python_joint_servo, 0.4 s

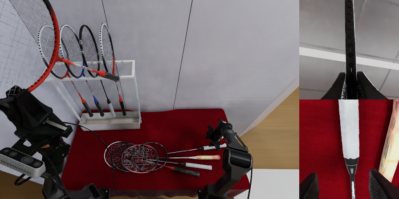R joints -18 101 -63 4 54 65, 314 -382 110, 4 9 -99, -99 -12 -5, 46. L joints -46 73 -126 18 -22 12, 58 234 914, 5 -18 98, -33 -93 -16, 9. Camera -120 1 1124, 62 1 -78, 0 -100 -2
right.servo_j([-0.315, 1.766, -1.099, 0.076, 0.951, 1.134])
right.gripper.move(0.046)
left.servo_j([-0.799, 1.272, -2.203, 0.309, -0.386, 0.216])
left.gripper.move(0.009)

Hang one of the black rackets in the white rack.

right.servo_j([-0.331, 1.805, -1.096, 0.010, 0.939, 1.137])
left.servo_j([-0.794, 1.281, -2.213, 0.328, -0.358, 0.199])
left.gripper.move(0.000)
